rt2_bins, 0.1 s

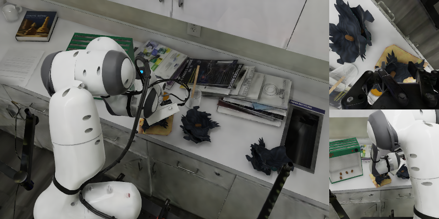R 540 97 112, 18 -13 -97, -75 62 -22, 55. Camera -135 -285 1227, 52 28 -80, 47 -88 0

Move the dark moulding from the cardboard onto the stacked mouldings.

0 129 126 123 128 129 128 92
